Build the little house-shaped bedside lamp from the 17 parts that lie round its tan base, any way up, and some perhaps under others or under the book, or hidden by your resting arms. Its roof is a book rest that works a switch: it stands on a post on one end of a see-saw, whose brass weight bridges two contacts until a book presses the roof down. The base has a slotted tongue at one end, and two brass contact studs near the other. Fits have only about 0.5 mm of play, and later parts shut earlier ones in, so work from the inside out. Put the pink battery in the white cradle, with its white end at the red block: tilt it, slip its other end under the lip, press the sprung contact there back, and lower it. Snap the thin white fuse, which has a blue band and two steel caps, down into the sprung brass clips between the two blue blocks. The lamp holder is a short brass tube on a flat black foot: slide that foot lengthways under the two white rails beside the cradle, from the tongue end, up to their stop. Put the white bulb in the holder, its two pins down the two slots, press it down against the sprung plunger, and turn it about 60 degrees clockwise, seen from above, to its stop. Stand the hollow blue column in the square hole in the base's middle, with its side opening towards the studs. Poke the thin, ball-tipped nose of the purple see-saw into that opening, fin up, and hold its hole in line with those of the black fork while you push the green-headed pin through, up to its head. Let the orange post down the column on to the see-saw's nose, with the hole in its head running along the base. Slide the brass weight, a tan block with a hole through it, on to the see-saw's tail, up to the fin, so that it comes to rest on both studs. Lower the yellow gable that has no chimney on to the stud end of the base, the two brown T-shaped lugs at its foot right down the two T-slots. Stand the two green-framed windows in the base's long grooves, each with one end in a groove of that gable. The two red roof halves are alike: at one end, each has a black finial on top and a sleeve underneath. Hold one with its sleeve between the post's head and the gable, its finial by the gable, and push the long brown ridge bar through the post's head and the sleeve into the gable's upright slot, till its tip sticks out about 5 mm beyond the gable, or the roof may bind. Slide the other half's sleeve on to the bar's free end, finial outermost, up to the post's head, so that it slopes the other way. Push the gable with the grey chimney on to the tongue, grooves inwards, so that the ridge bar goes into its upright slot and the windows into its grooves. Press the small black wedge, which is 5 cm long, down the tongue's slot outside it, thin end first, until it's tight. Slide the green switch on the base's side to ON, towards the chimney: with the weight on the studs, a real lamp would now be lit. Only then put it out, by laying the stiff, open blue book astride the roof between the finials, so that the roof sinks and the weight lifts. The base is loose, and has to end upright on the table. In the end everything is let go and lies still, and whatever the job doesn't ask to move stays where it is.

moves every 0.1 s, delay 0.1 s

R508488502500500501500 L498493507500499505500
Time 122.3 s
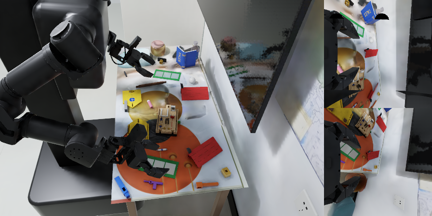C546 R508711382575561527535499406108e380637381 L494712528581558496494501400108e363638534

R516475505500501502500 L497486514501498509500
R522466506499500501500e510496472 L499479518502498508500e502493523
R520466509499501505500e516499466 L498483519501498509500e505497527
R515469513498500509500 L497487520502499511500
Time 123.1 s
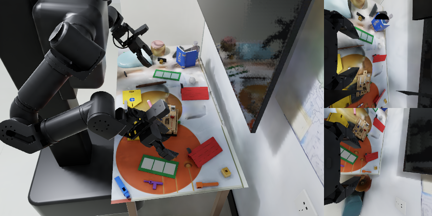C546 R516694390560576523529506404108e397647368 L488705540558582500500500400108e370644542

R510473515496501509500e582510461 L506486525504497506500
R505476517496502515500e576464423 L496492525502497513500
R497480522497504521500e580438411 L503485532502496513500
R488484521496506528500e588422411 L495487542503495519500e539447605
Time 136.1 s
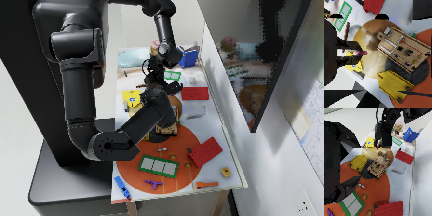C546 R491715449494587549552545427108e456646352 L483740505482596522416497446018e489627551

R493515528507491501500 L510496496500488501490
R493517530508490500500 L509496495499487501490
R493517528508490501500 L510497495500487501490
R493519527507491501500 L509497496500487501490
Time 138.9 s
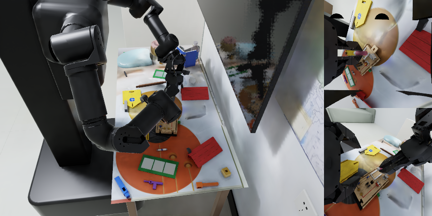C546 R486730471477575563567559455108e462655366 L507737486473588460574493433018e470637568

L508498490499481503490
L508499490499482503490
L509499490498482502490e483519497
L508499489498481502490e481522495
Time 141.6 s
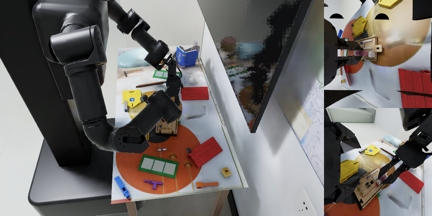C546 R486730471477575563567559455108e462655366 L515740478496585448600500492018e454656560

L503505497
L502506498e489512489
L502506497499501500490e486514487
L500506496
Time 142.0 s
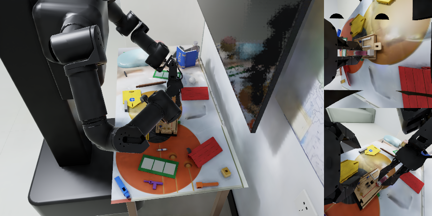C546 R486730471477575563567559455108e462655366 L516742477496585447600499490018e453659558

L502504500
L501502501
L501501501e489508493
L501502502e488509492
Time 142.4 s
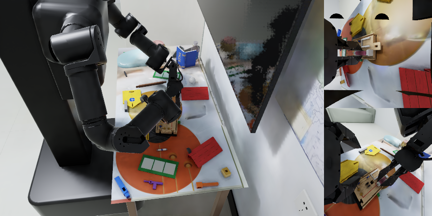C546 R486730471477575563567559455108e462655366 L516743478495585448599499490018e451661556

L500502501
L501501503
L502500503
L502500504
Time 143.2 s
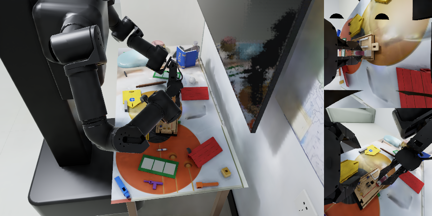C546 R486730471477575563567559455108e462655366 L516744480495585448600500491018e447663554

L502500504502500499490
L502500505
L502500504
L502500503
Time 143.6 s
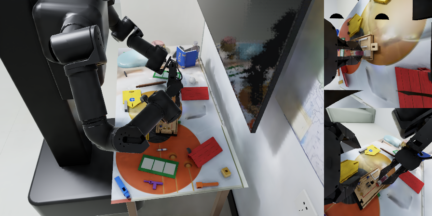C546 R486730471477575563567559455108e462655366 L516745481496586449600499491018e447663554

L502499502
L502499502
L502500502
L502500502
L502499502
L502499502
L502500502
L502500502
L502499502
L502499502
L502500502
L502500503
L502500503
L502500503
L502500503
L502500503
L502500502
L502500501
L502500501
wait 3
L501500501
L501499501501501500490
hold
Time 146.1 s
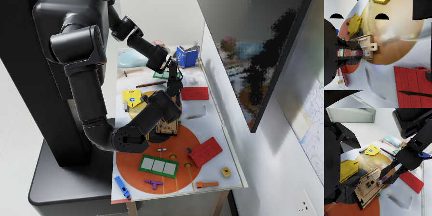C546 R486730471477575563567559455108e462655366 L517745481496586449600499490018e447663554

hold
hold
hold
L500500498502500500490
L500501498504500500490
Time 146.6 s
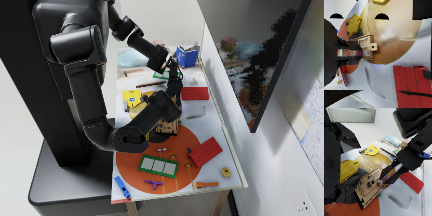C546 R486730471477575563567559455108e462655366 L517745482496587451599499490018e447663554

L501501497505500499490
L501501498505501499490
L500501498505501499490
L500502498506500499490
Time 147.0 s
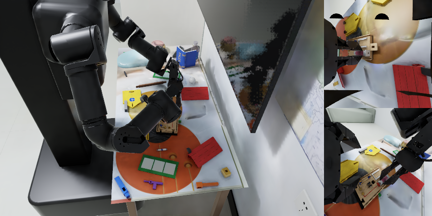C546 R486730471477575563567559455108e462655366 L517745482496590457599499490018e449663552

L500502497506500500490
L500502497506500500490
L500502499506500499490
L500502499506500499490
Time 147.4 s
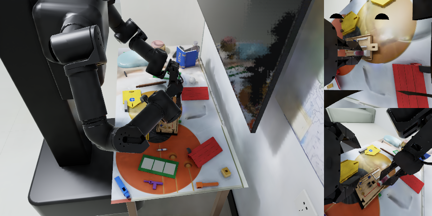C546 R486730471477575563567559455108e462655366 L517746482497594466599500490018e452664549

L499502498506500499490
L499502498506501499490
L499502497503501500490
L498502496
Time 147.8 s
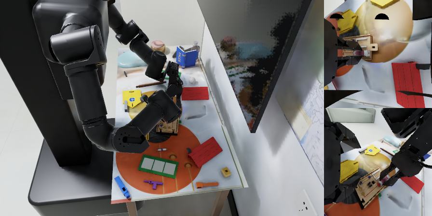C546 R486730471477575563567559455108e462655366 L518746482498596473599499490018e454664546

L497503497
L497503498
L497502498
L497502498
L497503498
L497503498
L497502498
L497502498
L497503498
L497503498
L497502498
L497502498
L497503498
L497503499501501501490
L497503500501503501490
L496504500
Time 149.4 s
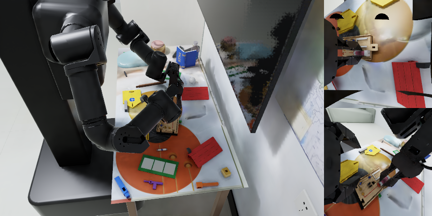C546 R486730471477575563567559455108e462655366 L518746482498597474599499489018e455664546

L496505500
L495506500
L495507500
L495507500
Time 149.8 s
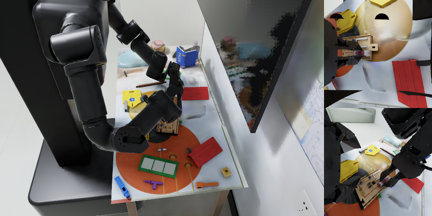C546 R486730471477575563567559455108e462655366 L519746482498597474599499487018e455664546

L495507500
L495507500
L495507501
L494507501
L494507501
L494507501
L494507501
L494507501
L494507501
L494507501
L494507501
L494507501
L494506502498501502490
L494506504496502502490
L494506505498501502490
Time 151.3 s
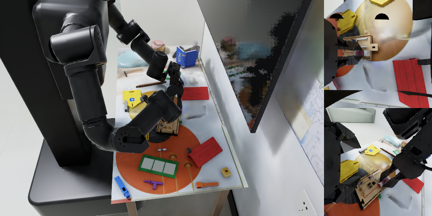C546 R486730471477575563567559455108e462655366 L519746481497596472599499486018e455664546

L495506506
L495506505
L495507505
L495508505
L495509505503499501490
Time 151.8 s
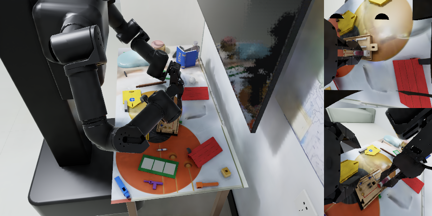C546 R486730471477575563567559455108e462655366 L519747481496595470599499485018e455663547

L495510505505499500490
L494511505506499500490
L494511505504500501490
L494511504
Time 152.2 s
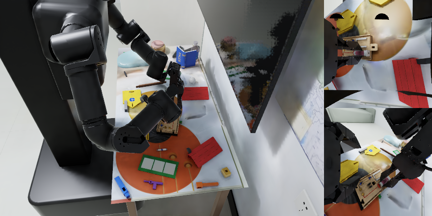C546 R486730471477575563567559455108e462655366 L519747482497597474599499486018e455664546

L493511505
L500500500500500500490
L500500500
L499496501
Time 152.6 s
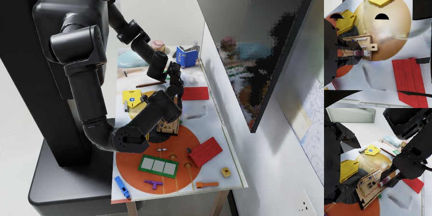C546 R486730471477575563567559455108e462655366 L519746482497597475599499485018e456663546

L499496501
L500497499
L501499498
L501499498
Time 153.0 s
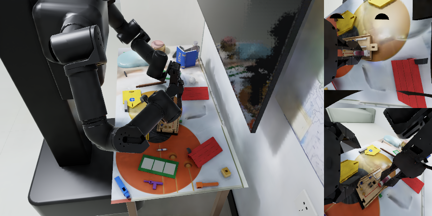C546 R486730471477575563567559455108e462655366 L519746483497597475599499485018e456663547

L501499499500500500514
L501499499500500500508
L501499498500500500506
L498500498
L498501498
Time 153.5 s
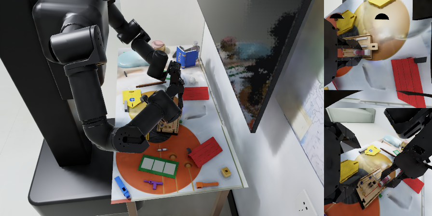C546 R486730471477575563567559455108e462655366 L520745483497597475599499486025e456663547

L498501499
L498501499
L498501499
L498501501
L498501503
L499501503
hold
L498501499
L498501499
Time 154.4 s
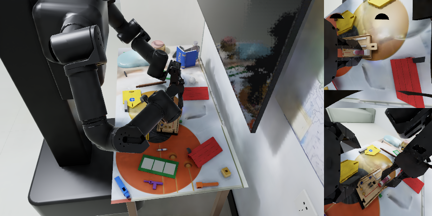C546 R486730471477575563567559455108e462655366 L520745483497597475599499486025e456663547

L498501500
L498501500
L498501500
L498501500
L498501500
L498501499
L498501499
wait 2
L498502500
L497504500
L498503500
L499502501
L500501501500500500475
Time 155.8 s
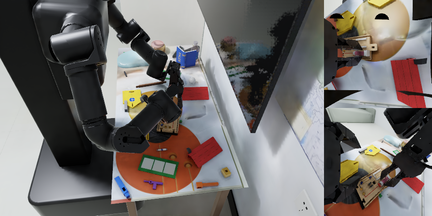C546 R486730471477575563567559455108e462655366 L519746483497597475599499485025e455663547

L500501501500500500475
L500501502500500500483
L500501502500500500483
L500501501501500500483
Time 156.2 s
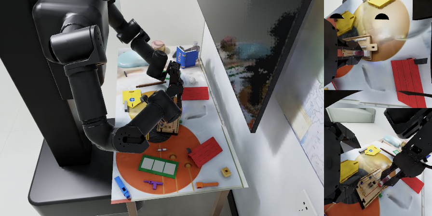C546 R486730471477575563567559455108e462655366 L519746483497597474599499485018e455663547

L501501502
L501501503
L501502503503499500490
L501503502505499499490
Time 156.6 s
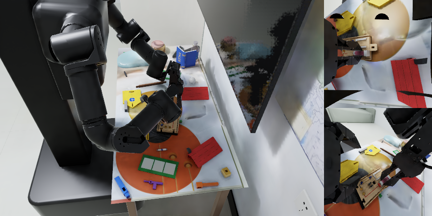C546 R486730471477575563567559455108e462655366 L519746483497597475599499485018e455663547

L501503501506500499490
L501503501506500499490e511496495
L500503502505500500490e511496496
L500503502505500500490
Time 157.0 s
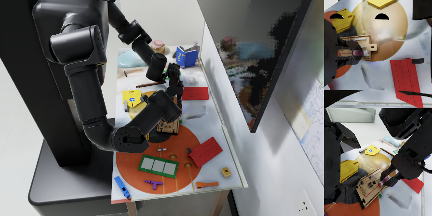C546 R486730471477575563567559455108e462655366 L519747483498598482599499486018e458663544

L500502502503500500490
L500502502
L500502502
L500502502
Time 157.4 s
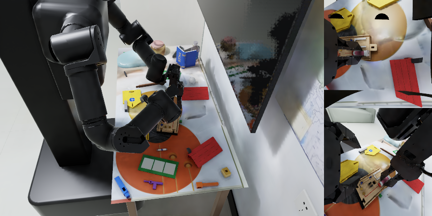C546 R486730471477575563567559455108e461655365 L519747483498599485599499486017e459663544

L500502502
L500502502
L500502502
L500502502
L500502502
L500502502
L500502502
L500502502
L500502502
R503497489497506497460 L499502501498500500490
R506494478493512494460 L499503501496500500490
R504498472492514493460 L499503501497500500490
R503502472493515493460 L499502502
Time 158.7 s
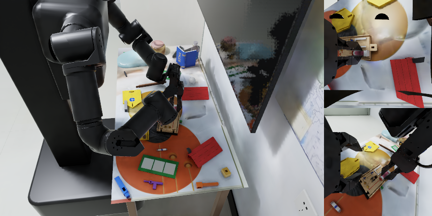C546 R489729465489580559565551443081e456654362 L519747483498598481599499485018e459663545

R501505472492515494462 L499502502
R501506471492515494473 L499502502
R501507473492514494485 L499502502
R501509471491514494495e468498495 L499502502
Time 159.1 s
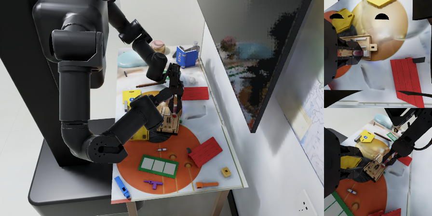C546 R492731452513587548553534423037e443652355 L519747483498598481599499485017e458662545

R502509473492515494500e467499498 L499502502
R502509474493515494500 L499502502e504497503
R501510473492515494500 L499502502e504497503
R501510473492515494500 L499502502
